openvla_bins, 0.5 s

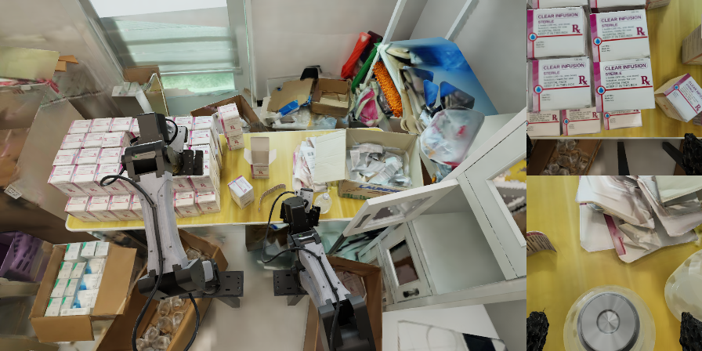R 134 107 964, 17 -34 93, 98 16 -12, 84. L -228 -32 761, 0 0 100, 100 -1 0, 94. Camera 960, -2 -50 -87

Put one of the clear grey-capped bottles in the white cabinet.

131 143 148 117 131 128 227 128 128 128 128 128 128 255
